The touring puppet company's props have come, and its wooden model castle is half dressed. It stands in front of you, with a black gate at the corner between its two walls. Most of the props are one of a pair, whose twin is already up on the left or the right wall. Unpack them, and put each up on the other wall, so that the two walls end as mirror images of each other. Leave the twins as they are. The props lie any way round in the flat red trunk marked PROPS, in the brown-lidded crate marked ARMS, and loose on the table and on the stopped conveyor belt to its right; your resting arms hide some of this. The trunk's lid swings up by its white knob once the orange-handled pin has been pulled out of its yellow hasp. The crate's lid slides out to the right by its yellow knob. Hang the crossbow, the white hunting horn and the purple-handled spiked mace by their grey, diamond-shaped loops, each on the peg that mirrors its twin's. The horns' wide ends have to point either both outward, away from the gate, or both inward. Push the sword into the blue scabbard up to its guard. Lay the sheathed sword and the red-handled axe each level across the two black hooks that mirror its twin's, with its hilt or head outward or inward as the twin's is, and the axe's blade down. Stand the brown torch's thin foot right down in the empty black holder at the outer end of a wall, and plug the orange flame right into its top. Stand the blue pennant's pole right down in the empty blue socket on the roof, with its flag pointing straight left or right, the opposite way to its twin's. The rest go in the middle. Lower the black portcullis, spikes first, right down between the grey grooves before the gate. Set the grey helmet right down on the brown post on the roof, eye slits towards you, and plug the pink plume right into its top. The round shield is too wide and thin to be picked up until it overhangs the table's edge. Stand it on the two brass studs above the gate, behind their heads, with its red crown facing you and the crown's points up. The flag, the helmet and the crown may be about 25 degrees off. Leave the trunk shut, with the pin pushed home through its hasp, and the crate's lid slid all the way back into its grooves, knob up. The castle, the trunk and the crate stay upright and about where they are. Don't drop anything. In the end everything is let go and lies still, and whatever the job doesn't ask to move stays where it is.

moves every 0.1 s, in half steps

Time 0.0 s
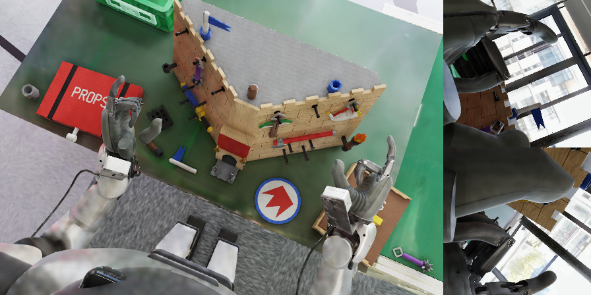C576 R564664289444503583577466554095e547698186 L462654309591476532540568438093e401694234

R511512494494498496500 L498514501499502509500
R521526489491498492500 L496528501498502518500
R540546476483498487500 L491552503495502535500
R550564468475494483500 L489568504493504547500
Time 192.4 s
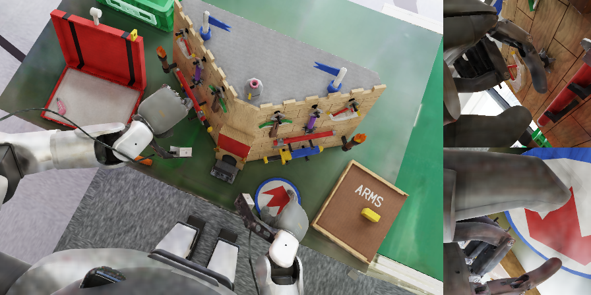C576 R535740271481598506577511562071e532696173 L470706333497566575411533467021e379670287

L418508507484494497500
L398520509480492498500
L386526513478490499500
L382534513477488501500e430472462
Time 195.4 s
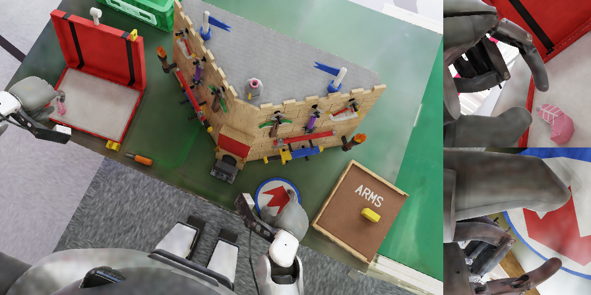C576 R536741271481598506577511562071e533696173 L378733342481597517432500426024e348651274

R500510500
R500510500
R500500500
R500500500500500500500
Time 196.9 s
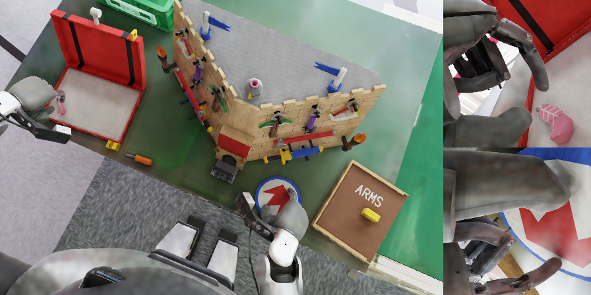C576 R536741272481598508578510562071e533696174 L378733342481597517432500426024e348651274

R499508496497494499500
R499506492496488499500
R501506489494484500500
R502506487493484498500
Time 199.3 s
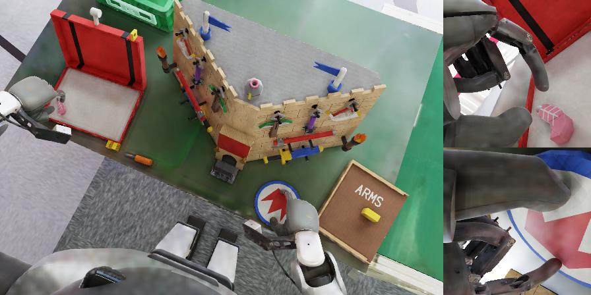C576 R538741266492599492527510596072e567693175 L378733342481597517432500426025e348651274

R506506487496486495500
R506506487496486495500
R505506490496484495500e538486512
R505506490496484495500e539484514
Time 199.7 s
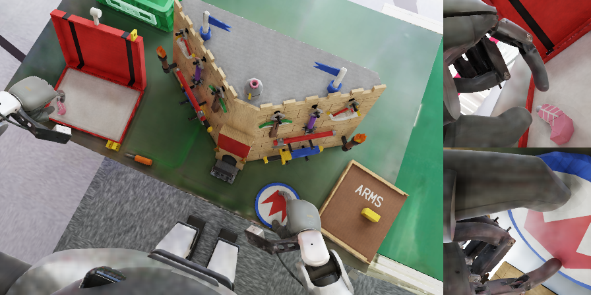C576 R538741265496599490516510598072e573691177 L378733342481597517432500426025e348651274

R508506491498486494500
R506506492498486494500
R506506492498484494500
R506508492498484494500
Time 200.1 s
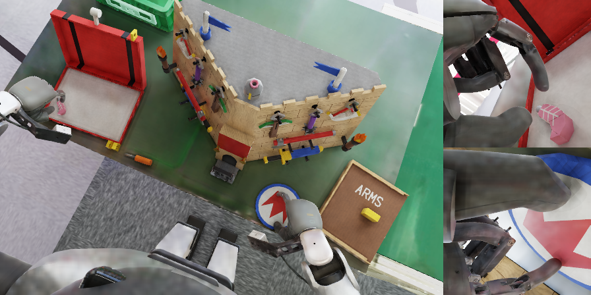C576 R539741264499600490505510599072e578689178 L378733342481597517432500426025e348651274

R508508491498486494500
R507508489496486495500
R507506489496486495500e530484513
R507508489498486494500e530482515
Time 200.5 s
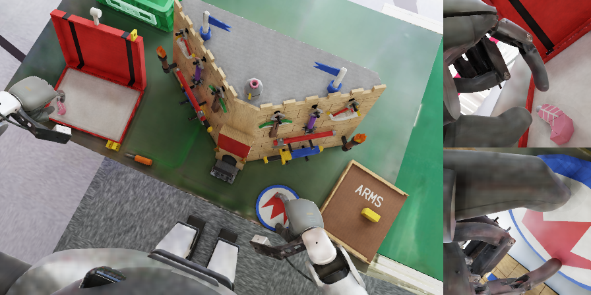C576 R539741263503599490495510599072e582687181 L378733342481597517432500426025e348651274

R506508494499492496500
R506508494
R506506494
R506506494
R500500500500500500500
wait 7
R504500494499494496500
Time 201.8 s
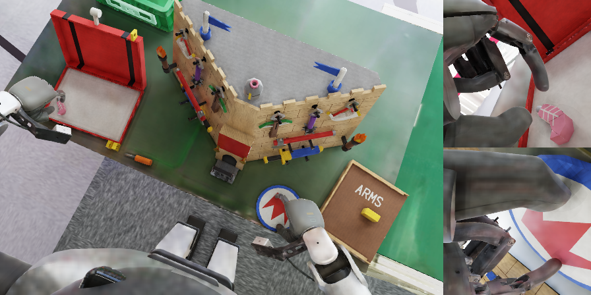C576 R540741262504599490492510599072e584685182 L378733342481597517432500426025e348651274

R508500491498488494500
R508502491498486494500
R504504494501486496500
R503508495501484496500
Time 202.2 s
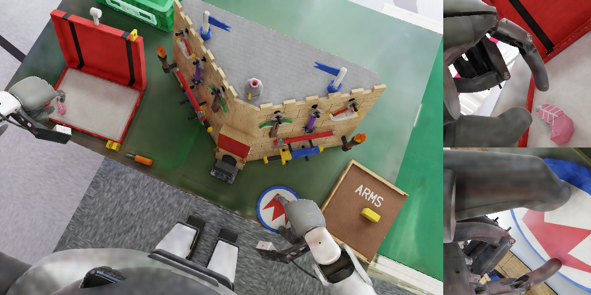C576 R540741261507599491482510598072e587683183 L378733342481597517432500426025e348651274

R504508494499484496500e521484518
R506506494498486494500e523482519
R509506490500486494500
R508506491500486494500
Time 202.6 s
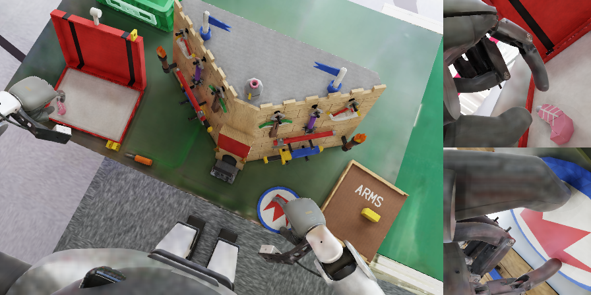C576 R540741261511599493471510595072e590681186 L378733342481597517432500426025e348651274

R508506491498486494500
R508506491498486494500
R508506491499486496500
R506508492501486496500e519482519
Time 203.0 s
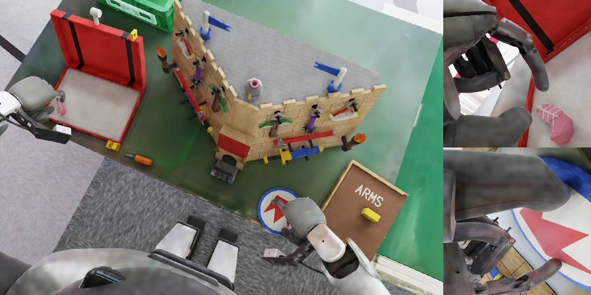C576 R541741260513599495461510592072e592679188 L378733342481597517432500426025e348651274

R506506494500486494500e520480521
R508506493498484494500
R509506490501484496500
R508506491501486496500
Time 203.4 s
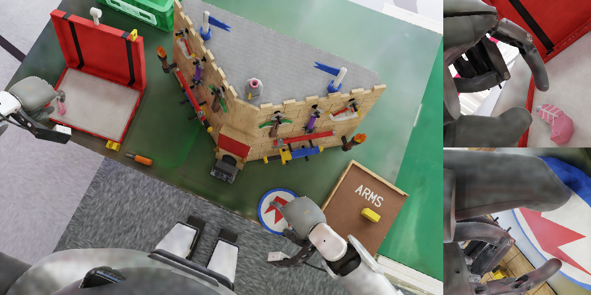C576 R541741259516599498451509587072e595676191 L378733342481597517432500426025e348651274

R508506491500486494500
R508508493500486494500
R508508493499486496500
R508508491501486496500
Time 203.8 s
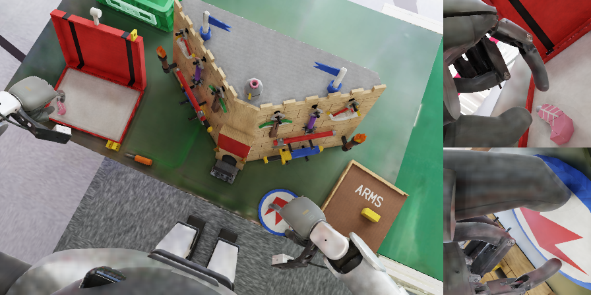C576 R541741258518598502442509581072e596675193 L378733342481597517432500426025e348651274

R508508491500486494500
R509506490500486494500
R509506490500486494500
R508506491501486496500
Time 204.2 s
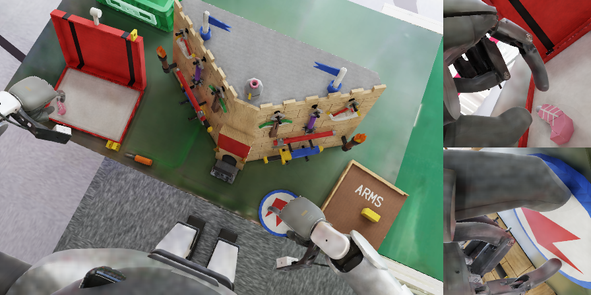C576 R542741257520598505434509575072e597674194 L378733342481597517432500426025e348651274

R506506494501486496500
R508506493501486496500e509488514
R508506491501486496500e509488514
R508506493501486496500
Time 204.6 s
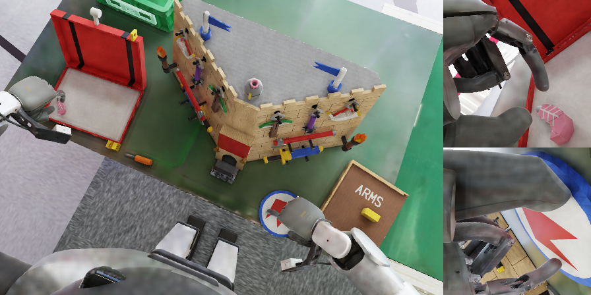C576 R542741257521597509426509567072e598672196 L378733342481597517432500426025e348651274

R508506493501486496500
R506506494501486496500
R506506492501486496500
R504506492501484496500
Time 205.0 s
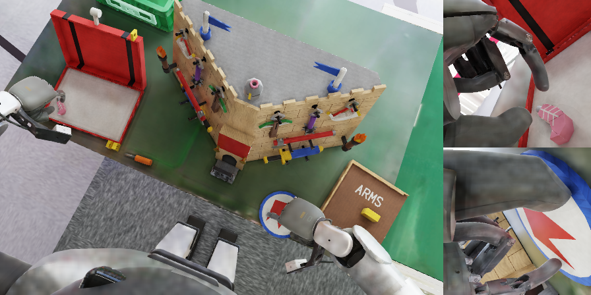C576 R543741256521597513420509559072e598671198 L378733342481597517432500426025e348651274

R504506492501484496500
R504506492501486496500
R504504494501486497500
R504506494501486497500
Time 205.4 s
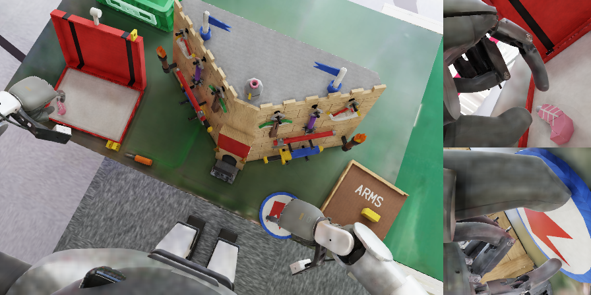C576 R543741255521596517414510550072e599670199 L378733342481597517432500426025e348651274

R504506494501486497500
R503506495501492496500
R503506497
R503504497
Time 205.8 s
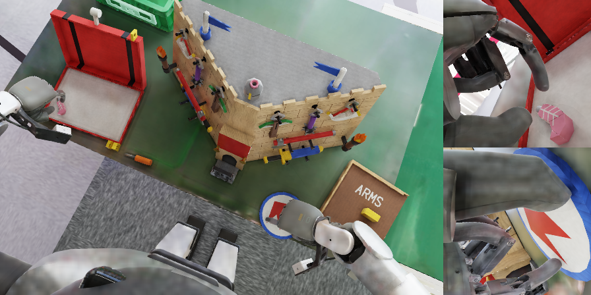C576 R543741255521596519412510546072e599670200 L378733342481597517432500426025e348651274

R503504497
R500500500500500500500
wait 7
R500490500 L499510503500504500500
R500480500500502500500 L496522506500508500500
R497482503501514502500 L494530508500508500500
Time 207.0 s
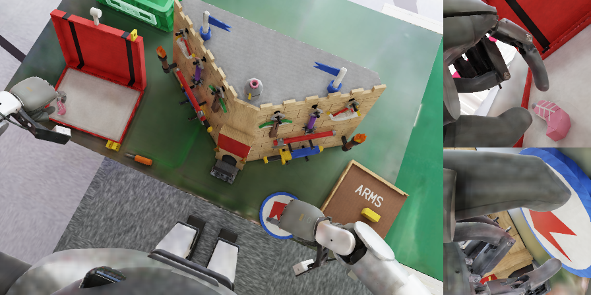C576 R544739255522596518413510548072e599670199 L377736343482597518429500429025e350654274

R495492504501526502500 L495532510500508500500
R492496501497540503500 L496526508
R492496503497550505500 L497522505
R492494503497556505500 L500514506501500502493
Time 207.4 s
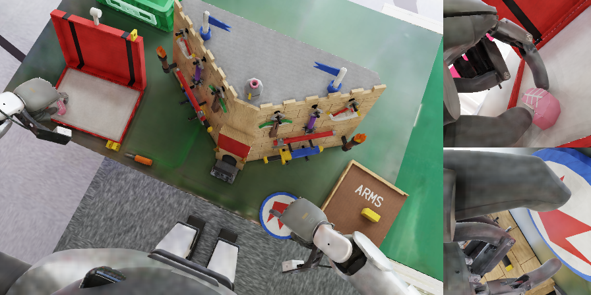C576 R543738257525596510433510574072e599671194 L376741344482597519427500431025e354659276

R492494501497558503500 L504506507500500500493
R490494501497556505500 L503506501500500500478
R487496500497556505500 L499504498500500500480
R486498503497558505500 L499502498498500501489
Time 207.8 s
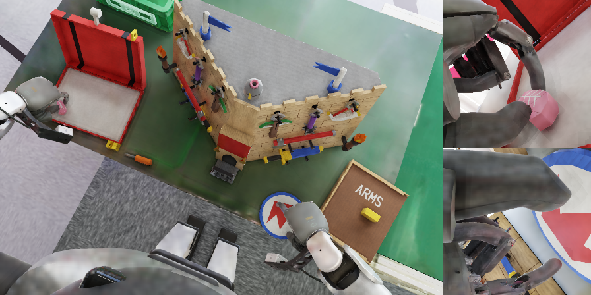C576 R543737257525597498465511593072e596675188 L377741345483596520427501431014e355659276

R484500503497558505500 L499502498498500501490
R486502503497558505500 L499502498500500500490
R484502501498556507500 L499502498500500500490
R486502503498556507500 L499486498
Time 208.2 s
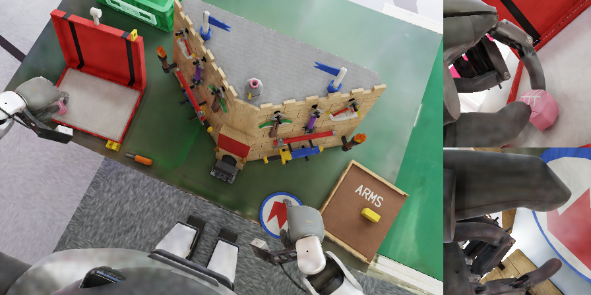C576 R542737259518597486513512598072e584685181 L377741345483597519427501431014e355659276

R486502503497556505500 L499468498
R488500502497544505500e404546465 L496462499
R487500500499532504500e404538467 L494464502
R490510497499518504500 L496480501
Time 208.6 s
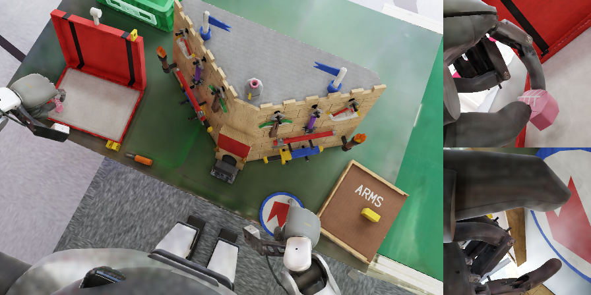C576 R541738260512598481540513591072e568693176 L377734345483597519427501431014e351654275

R493518498499508503500 L496492501
R500512500
Re483504493 L496498501
Re485504492 L496498501
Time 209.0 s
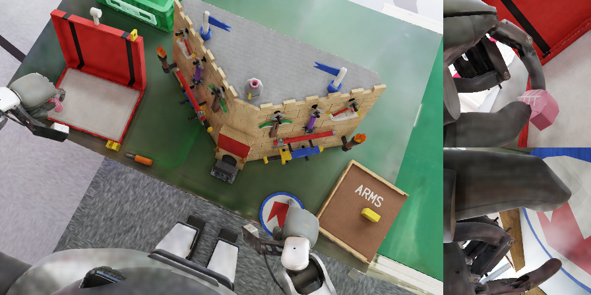C576 R541740260511597480542513590072e565694175 L377734345483597519427501431014e351654275

R495498497 L496498501
L496498501
L496498501
L496498501
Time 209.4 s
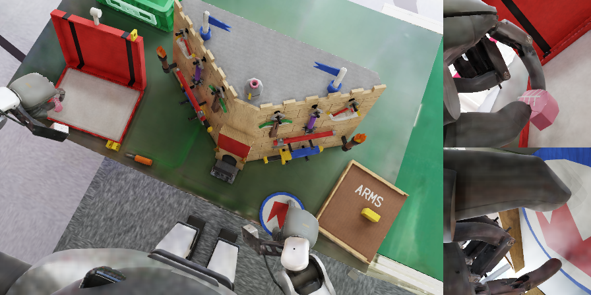C576 R540740259511597480542514590072e564694174 L377734345483597519427500431014e351653275

hold
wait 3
R500506500
R500510500
R500510500
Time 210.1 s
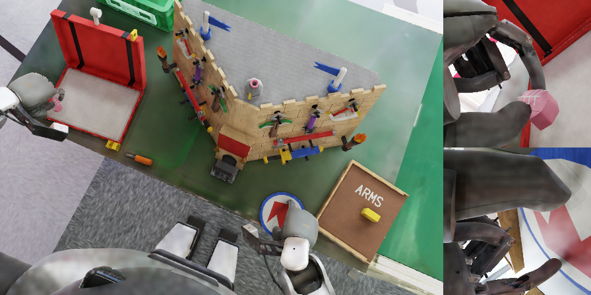C576 R541740259511598481543513589072e564694174 L377734345482597519427500431014e350653275

R497510499e476506491
R497512499e473506490
R496512495
R500500500500500500500
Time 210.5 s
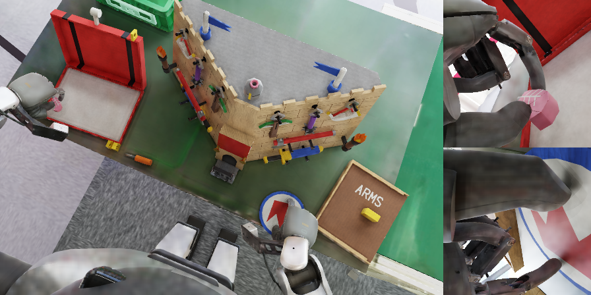C576 R540741260511598482543512590072e561695173 L377734345482597519427500431014e350653275

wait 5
R500502500
hold
hold
hold
R500508500
R500508500
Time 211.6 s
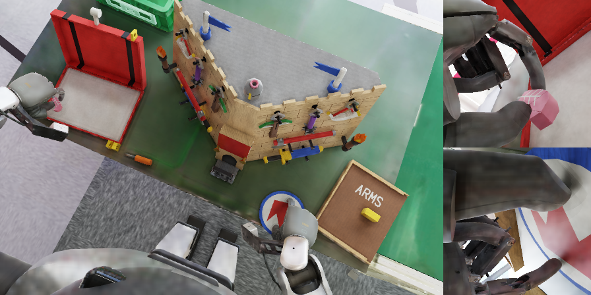C576 R540741261511598483543511590072e561695173 L377734345482597519427500431014e350653275

R499508498
R499506498
R499504496
R501502496
hold
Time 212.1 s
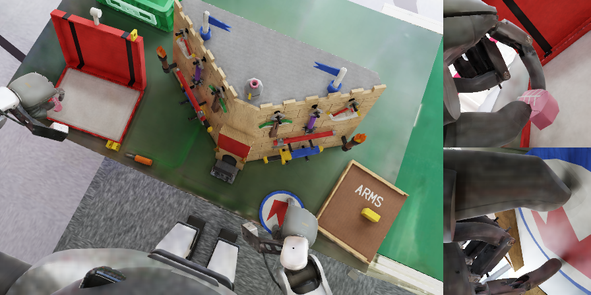C576 R540741261511598483543511590072e561695173 L377734345482597519427500431014e350653275

hold
R500500500
hold
hold
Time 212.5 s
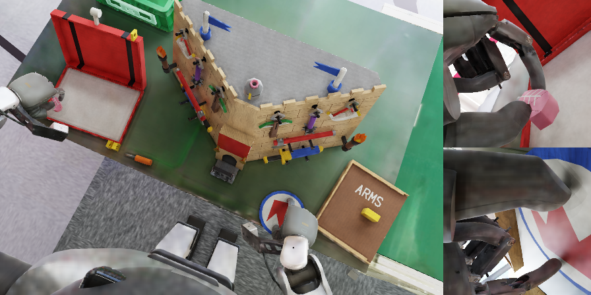C576 R540741261511598482543512590072e561695174 L377734345482597519427500431014e350653275

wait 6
R500502500
R501504497500490500500
R501506497500480500500
R504508494498472501500
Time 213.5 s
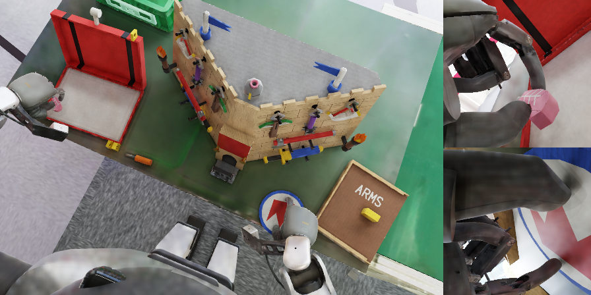C576 R540741261511598484536511593072e564694174 L377734345482597519427500431014e350653275

R506508492497468499500
R509508490499468496500
R509510490499470496500
R512512492497470497500e563470523
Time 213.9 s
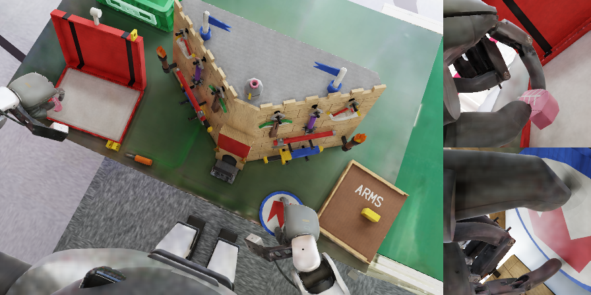C576 R540741260514598487514511598072e574690176 L377734345482597519427500431014e350653275

R514514491497470497500e565468529
R518512490496468495500
R520512489496470493500
R520512489497470492500
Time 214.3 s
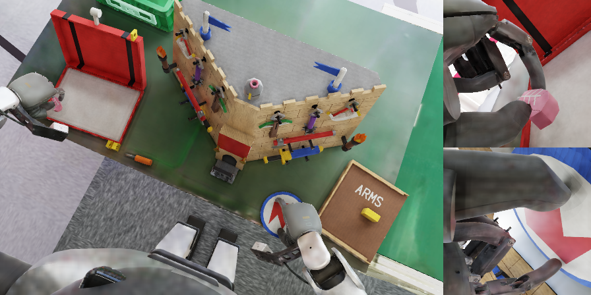C576 R540741260517598492487510599072e586684182 L377734345482597519427500431014e350653275

R518510490498470494500
R518512492496476495500e539470527
R516514492496482495500e532472527
R517512494498492494500
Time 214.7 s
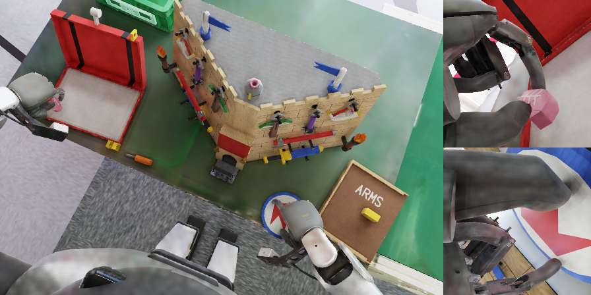C576 R540741259518598495471510595072e591680186 L377734345482597519427500431014e350653275

R517512494498500494500
R516512492496502495500
R515512493496502495500
R500500500500500500500
hold
R502500499
R502498499
R503496497
R501496497
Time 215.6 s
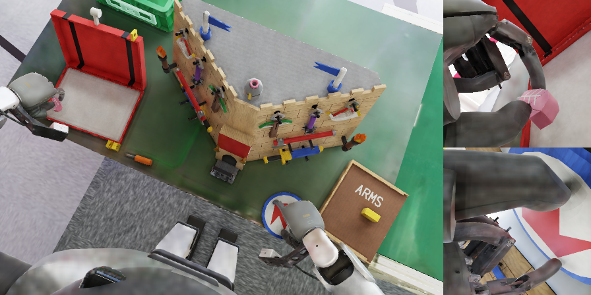C576 R541741259518598495471511595072e592679187 L377734345482597519427500431014e350653275

hold
hold
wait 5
R501496502496500499500
R501496502490500497500
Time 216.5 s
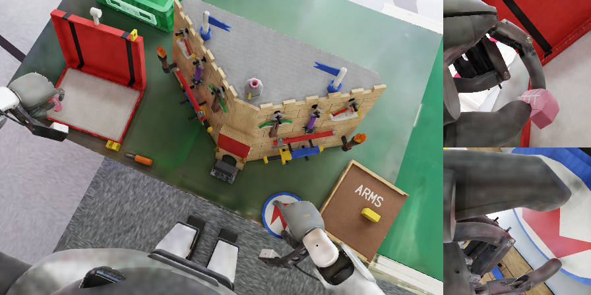C576 R541740258519598492471513595072e592679187 L377734345482597519427500431014e350653275

R499500504
R495504504
R496508495
R494506489
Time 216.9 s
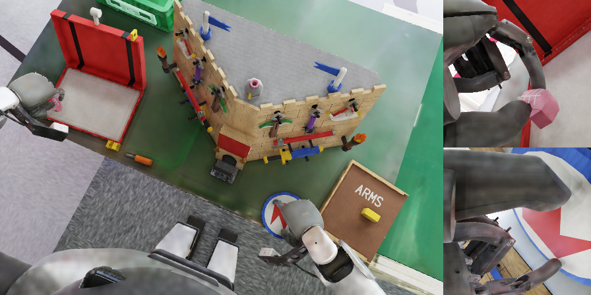C576 R541740259519598492471514595072e592679188 L377734345482597519427500431014e350653275

R493506485
R492508482e509492501
R494508481e511490501
R495508479
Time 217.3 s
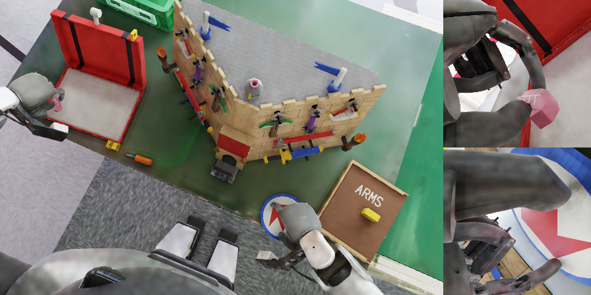C576 R539741257519598492471513595072e593678188 L377734345482597519427500431014e350653275

R495506479
R494508477
R496508482
R497508484
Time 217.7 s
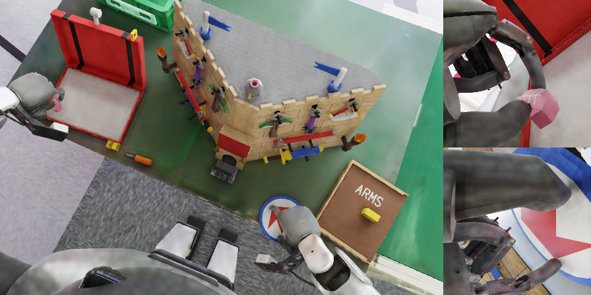C576 R538741255519598492471513595072e593678186 L377734345482597519427500431014e350653275

R496508482
R496508482
R495508480
R495508480
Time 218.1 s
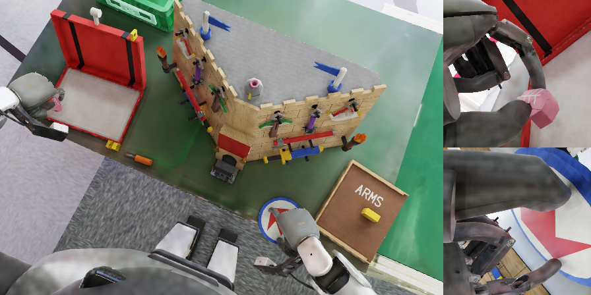C576 R538741254519598493471513595072e593678185 L377734345482597519427500431014e350653275

R496508482
R498508488
R499508490
R499508490
R499508490
R500500500500500500500
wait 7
R499488496 L515490499497500497491
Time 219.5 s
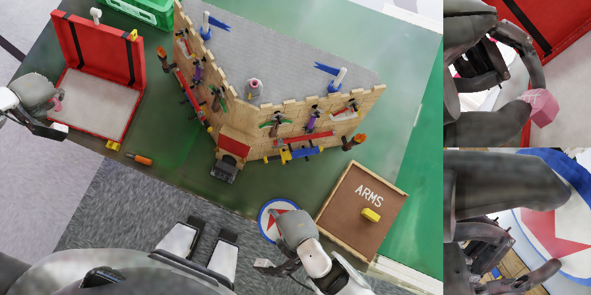C576 R537740252519598492471513595072e593678185 L377734345483597518428500431014e350653275

R498474494 L531480498492500494491
R498470494501502502500 L558462497487500487491
R498474494502506506500 L579448496485500480491
R497482492499516517500 L595436495482500477491
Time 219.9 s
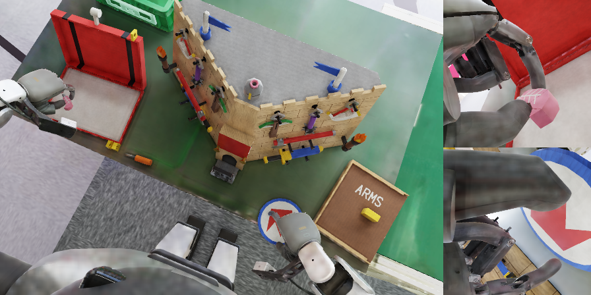C576 R536735251515599491474513596072e594677182 L390726343493599507428500430014e350650277

R499488490496524527500 L601432493480500477491
R501492483494532534500 L603428493480500477491
R501494477494538538500 L603428493480500477491
R500494470491544543500 L605426492482500477491
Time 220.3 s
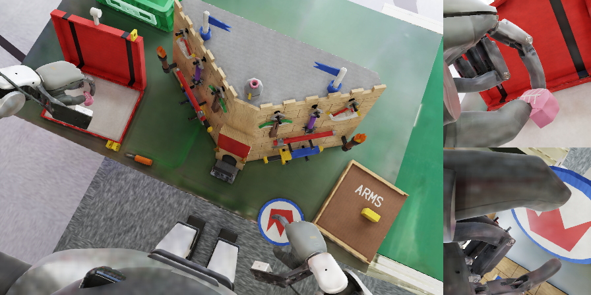C576 R535733247485598487495512599072e593676173 L410712341509599490429500430014e351649280

R500492468492546545500 L607428491481500475491
R501494466492546545490 L604428490480502477491
R502494463490546546490 L606426489480502477491
R502492461489546544489 L606424489482502477491
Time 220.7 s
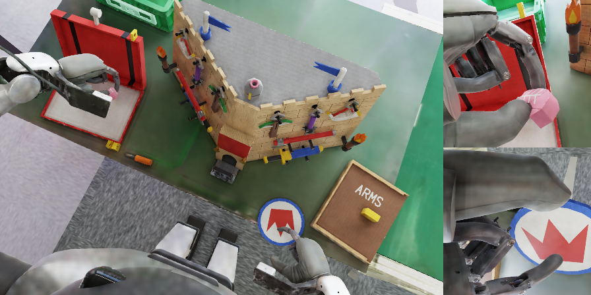C576 R535731240449586493523521595064e591673161 L431698338525593474429499429014e356651284

R500492462489546544493 L606426487480502477491
R498492463489546544491 L605426486480502477491
R499492465489548544493 L605424486480502477491
R497492465490548546490 L603424486480504477491
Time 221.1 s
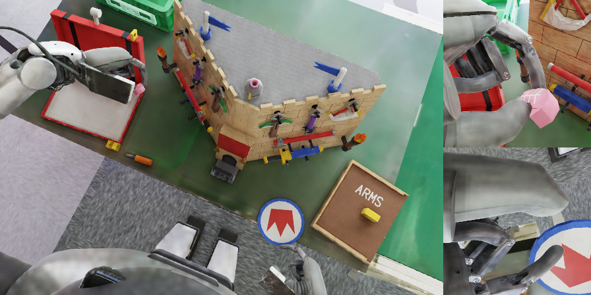C576 R535728233424564511545540580049e585671150 L452683334538583459429499430014e366655290

R495494466490548546493 L603424486480504477491
R497502472489548544491e434502442 L603424486478502478491
R496506476489548544493e421504440 L602424484478504480491
R497512480488548544490 L602424484478504480491
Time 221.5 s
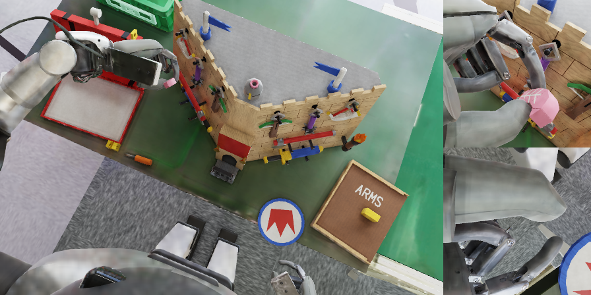C576 R534729228415538536552562559034e572672140 L473669331549568445427497432014e380658297

R499518485488548544493 L602424484477504481491e585510526
R500524500489548544491e411514473 L604426484476504479491
R500528506489546544493e400518479 L604428484474504479491
R503530516490548546500 L602436484473504482491
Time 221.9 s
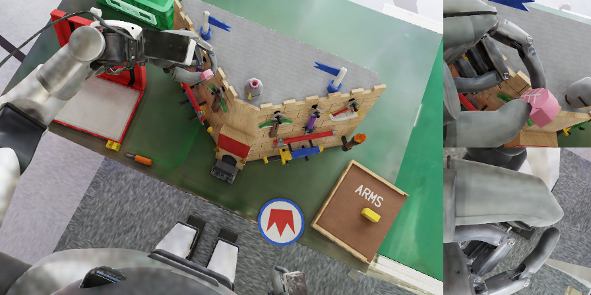C576 R534734228423514562543583535021e556675135 L494654328556549433425495434014e397659302

R503532522492548545500 L602444482473504484491e580476519
R501530529493544542500 L587464483475504487491e566476515
R503530533493540541500 L570478489480504490491
R504526530495536535500e430520524 L552490493482504491491
